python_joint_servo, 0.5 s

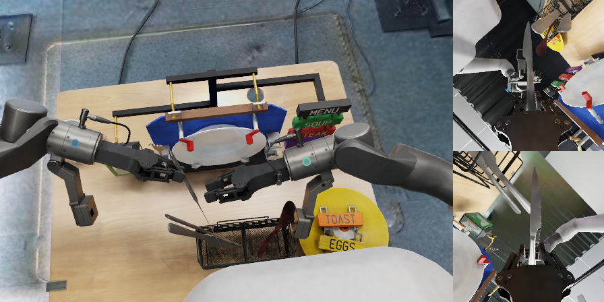R joints 35 52 -60 -115 -93 -36 -27, 269 45 268, -11 96 -24, -69 11 72, 28. L joints -79 65 99 -97 97 -36 67, 301 99 294, -31 -90 -31, 66 3 -75, 16. Camera 96 43 912, 36 -5 -93, -13 -99 0
right.servo_j([0.606, 0.915, -1.052, -2.005, -1.626, -0.630, -0.469])
right.gripper.move(0.028)
left.servo_j([-1.379, 1.138, 1.736, -1.686, 1.701, -0.626, 1.166])
left.gripper.move(0.016)

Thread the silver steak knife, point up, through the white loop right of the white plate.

right.servo_j([0.607, 0.844, -1.076, -1.964, -1.638, -0.621, -0.470])
left.gripper.move(0.000)
